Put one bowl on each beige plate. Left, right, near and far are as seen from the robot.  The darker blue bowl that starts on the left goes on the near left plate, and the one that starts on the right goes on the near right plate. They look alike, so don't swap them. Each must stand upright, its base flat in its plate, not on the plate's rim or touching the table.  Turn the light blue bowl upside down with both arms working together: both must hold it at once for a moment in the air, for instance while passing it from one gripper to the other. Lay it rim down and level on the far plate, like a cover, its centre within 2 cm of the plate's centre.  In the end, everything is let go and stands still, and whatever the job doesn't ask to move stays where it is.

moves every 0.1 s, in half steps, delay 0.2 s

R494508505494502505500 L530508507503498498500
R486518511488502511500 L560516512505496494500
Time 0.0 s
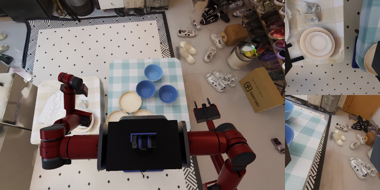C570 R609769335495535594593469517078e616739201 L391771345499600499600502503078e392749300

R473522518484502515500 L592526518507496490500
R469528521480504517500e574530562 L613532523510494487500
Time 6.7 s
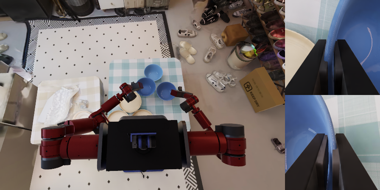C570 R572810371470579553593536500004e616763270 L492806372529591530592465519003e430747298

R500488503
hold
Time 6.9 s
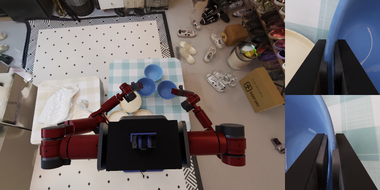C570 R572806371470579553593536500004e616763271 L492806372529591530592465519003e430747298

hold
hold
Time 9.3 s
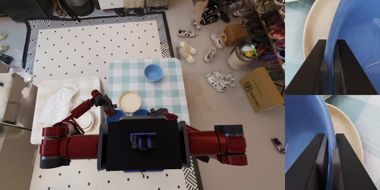C570 R516817322445579526576535555004e608764261 L447819325534591476532465412003e381754290

hold
R498500501500498500531 L500500500502502499532
R500500500500498500531 L500500500502502499532
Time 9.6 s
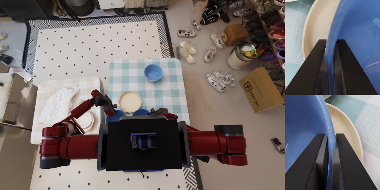C570 R516817322445579526576535555004e608764262 L447819325534591476532465412003e381754290

R500500500500500500518 L499500498500500500518
hold
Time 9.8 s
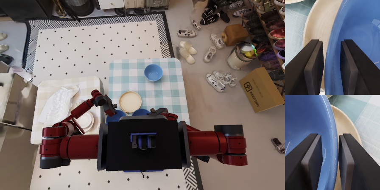C570 R516817322445579525576535555025e608764262 L447819325534591476531465411025e381754290

hold
hold
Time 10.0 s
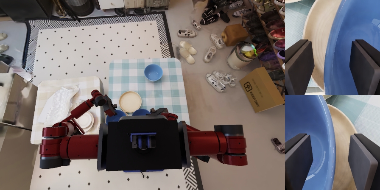C570 R516817322445579526576535555034e608764262 L447819325534591476531465412034e380754289

R515478494 L490474507
R532456486 L481448515
R545446513500512503509 L492426529494490492509
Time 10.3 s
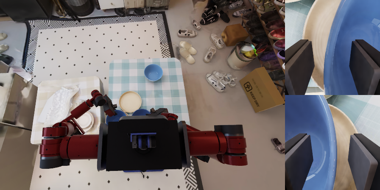C570 R517815321445579525576535555034e610764261 L446817325534591476531465412034e380754290

R554444545498524504509 L506414541486478485509
R548462579499536506509 L526424548481468479508
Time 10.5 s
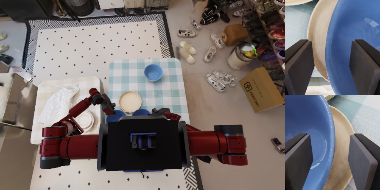C570 R522810322445579527578536552040e612764260 L445809328537589474533462414040e378752292

R537480605498544507506 L546436548479464473506
R532484611496546508509 L552440546478462471507
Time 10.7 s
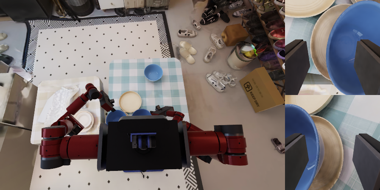C570 R526806328447579532582537544045e612764260 L446802331544586473538456419045e379750294

R531482614498546507507 L549442545477462473505
R533484613498546507508 L549442545477460473507
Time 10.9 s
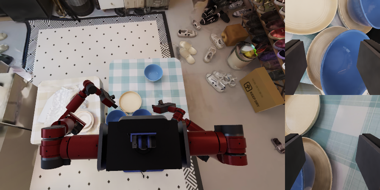C570 R531804339451578539587540529051e610764262 L451796336556578474543445429050e381750296

R530482613497544510506 L551442547477460473506
R530482613496544508508 L550444543477462473507e538512494
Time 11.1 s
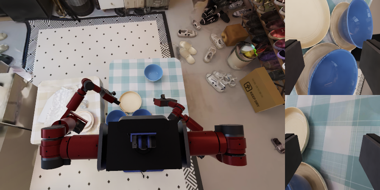C570 R536803355459577549590543508060e605763268 L458788342570567478548432445057e384750296

R533482613498546507507 L550444543475462471506e542516489
R530482613499544508511 L553442543475462471515
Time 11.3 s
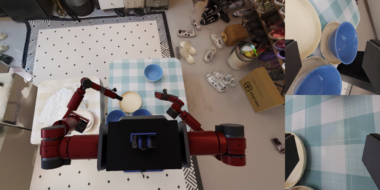C570 R538802364463577552589545496064e601763272 L462784346578560481548425455061e386751296

R531482610498544507510 L551442544477462473514
R525484589496536505500e458472557 L550444543478464471500
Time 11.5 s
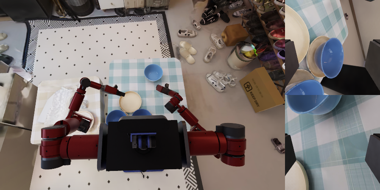C570 R543800379473577558585548476075e596760280 L469776352588547491544414473075e391753294

R516486571499526506500 L547444539477464473500
R505492536500514503500 L539454531480470477500
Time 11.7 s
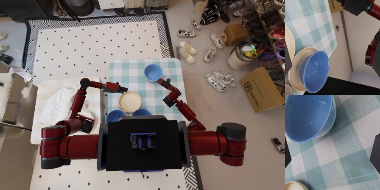C570 R546799386479577560581549466077e593758285 L473771356592540498539409483078e394755293

R500496510 L531464524485478481500
L517482512493488490500
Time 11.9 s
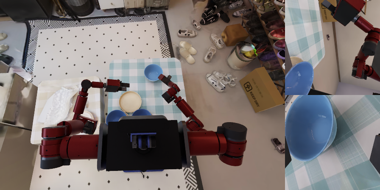C570 R548798392483577562577550460077e590756289 L477766360595531507532405496078e399756290

L506496501
hold
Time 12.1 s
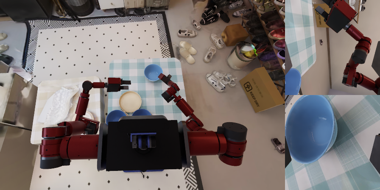C570 R548798393483577562577550459077e589755290 L480763362596526512526404502078e402757289

hold
hold
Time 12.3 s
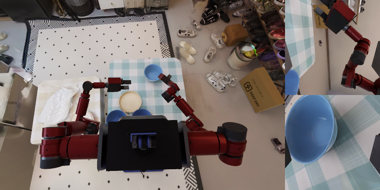C570 R548798393483577562576550459077e589755290 L480762362596526513526403503078e402758288

R498522517
R495546536
R493562548500500500479
R491570554501500502479
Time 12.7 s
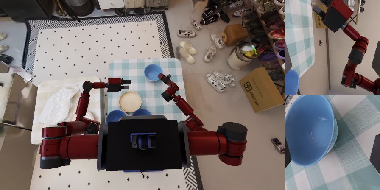C570 R547801396483577562576550459077e589754291 L480762362596526513526403503078e402758288

R491558547500500500481
R494542535499500498487
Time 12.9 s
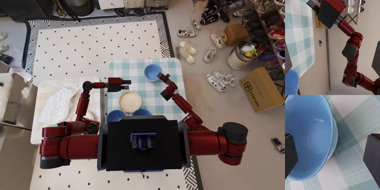C570 R546809401482576562576551459061e587752296 L480762362596526513526403503078e402758288

R493528528500500500490
R496520521499500498493
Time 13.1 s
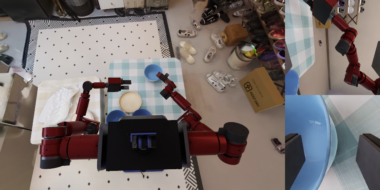C570 R545815406482576562576551459048e585748300 L480762362596526513526403503078e402758288

R496510511499500498460
R498500504500500500460
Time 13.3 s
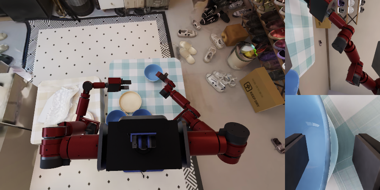C570 R545818409482577562576550459041e582743304 L480762362596526513526403503078e402758288

R500500500500500500476
R500500500500500500495
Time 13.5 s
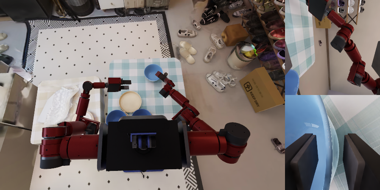C570 R544818409483577562576550459015e580742305 L480762362596526513526403503078e402758288

hold
hold
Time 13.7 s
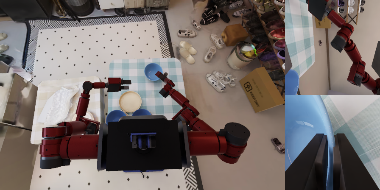C570 R544818409483577562576550459005e580742305 L480762362596526513526403503078e402758288

hold
R503472490
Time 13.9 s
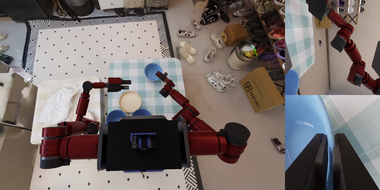C570 R544818409483577562576550459005e581742305 L480762362596526513526403503078e402758288

R505444481
R507440477
R507440477
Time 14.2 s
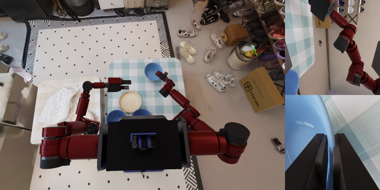C570 R545812407483577562576550459005e584746302 L480762362596526513526403503078e402758288

R503468488
R502492496
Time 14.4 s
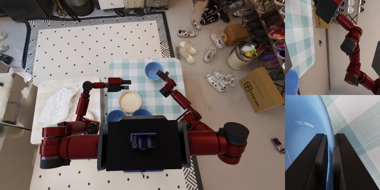C570 R545807405483577562576550459005e586748300 L480762362596526513526403503078e402758288

hold
hold
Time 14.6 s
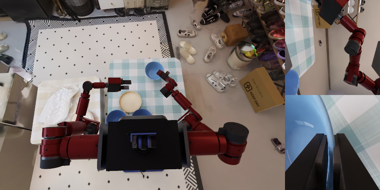C570 R545804404482577562576550459005e587749299 L480762362596526513526403503078e402758288

hold
hold
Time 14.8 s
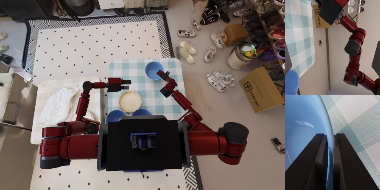C570 R546804404482577562576550459005e587750299 L480762362596526513526403503078e402758288

R493496488496502511496
R488490474490504523496
R483484460483506533496
R478480451479506541496
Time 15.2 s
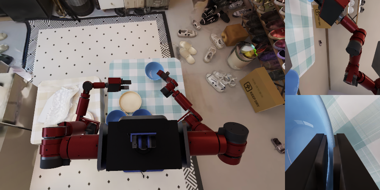C570 R544803401477577559571555456005e588751297 L480762362596526513526403503078e402758288

R476478448478508544496
R479478449478508544496
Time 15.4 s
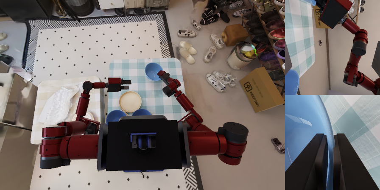C570 R542802397469578555564560451005e589752296 L480762362596526513526403503078e402758288

R477476447477508545496
R477476447477508545496
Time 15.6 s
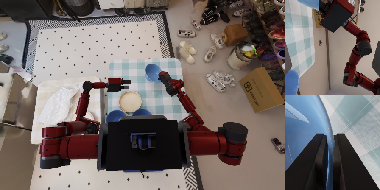C570 R538799390454575548548566442005e590755292 L480762362596526513526403503078e402758288

R477476447477510545496
R477478447477510545496
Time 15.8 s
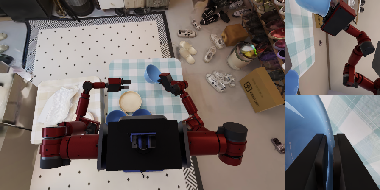C570 R536797386446572544538567437005e591756290 L480762362596526513526403503078e402758288

R476478445477508545496
R476478445477508545496
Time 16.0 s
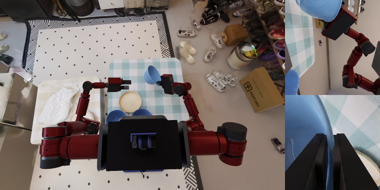C570 R534794380435565540524567430005e591758286 L480762362596526513526403503078e402758288

R476476445477508545496 L520504503
R476476445475508547496 L539510505
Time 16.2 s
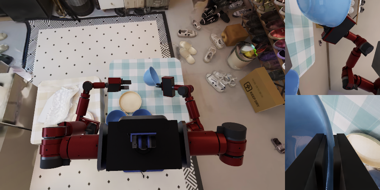C570 R530791373424554536508562422005e590760280 L480762362596526513526403503078e403758288

R477478447475508547496 L551510504
R477478447477508545496 L554510505
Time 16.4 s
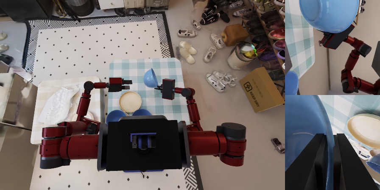C570 R528788367416543534495555417005e589762276 L484764363596526513526403503078e405757288

R477478447477508545496 L555510506499502498500
R477478447477508545496 L555510506
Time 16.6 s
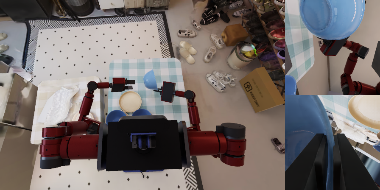C570 R525785361411530533483546413005e588763270 L490765364596526513526403503078e408757289

R482482456481506535496 L552508506
R485488466485504526496 L548508504
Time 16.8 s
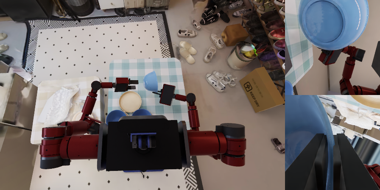C570 R523783357408521533476537410005e586763267 L494766364596526513526403503078e410756290

R492494483492504513496 L527504502
R498500494 L507498500
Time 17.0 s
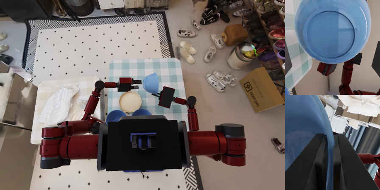C570 R522781353407512534470528409005e584763262 L500767365596526513526403503078e413755291

hold
hold
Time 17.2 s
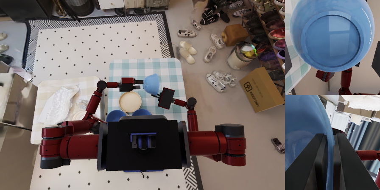C570 R521781351407509535468525409005e583763261 L502767365596526512525403503078e415755292

hold
hold
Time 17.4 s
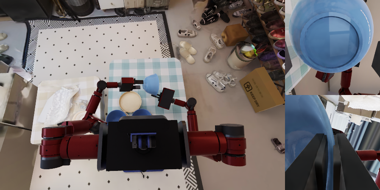C570 R521781351407509535468525409005e583763260 L502767365596526512525403503078e415755292

L511506502500502503500
L525510503498504504500
L522504503
L515502504
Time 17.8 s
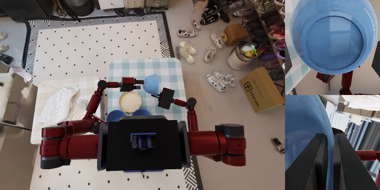C570 R521781351407509535468525409005e583763260 L504768365596527511527404504078e416754293

L511502502
L511502502
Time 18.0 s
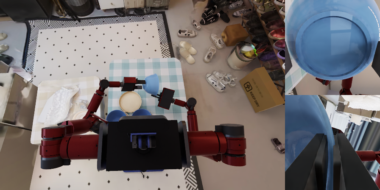C570 R521781351407509535468525409005e583763260 L505769365596527510527404504078e417753294

L506502501500500500460
L503500500500500500460
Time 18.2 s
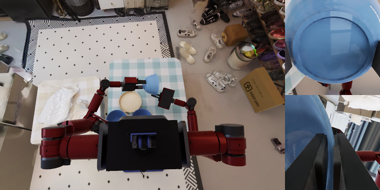C570 R521781351407509535468525409005e583763260 L507769366596527510527404504078e417753294

L502500499500500500460
L500500500500500500460
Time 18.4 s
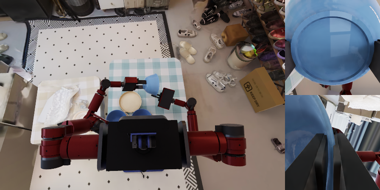C570 R521781351407509535468525409005e583763260 L507769366596527511527404504071e418753294

L500500500500500500460
hold
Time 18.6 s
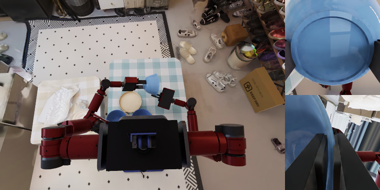C570 R521781351407509535468525409005e583763260 L507769366596527511527404504071e418753294

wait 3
R500498500501498502536
R500498500501498502536
R501500502500500500522
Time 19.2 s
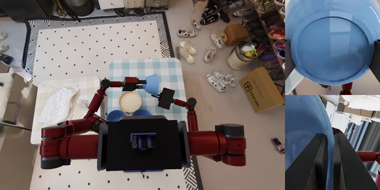C570 R521781351407509535468525409011e583763260 L507769366596527511527404504071e418753294

hold
hold
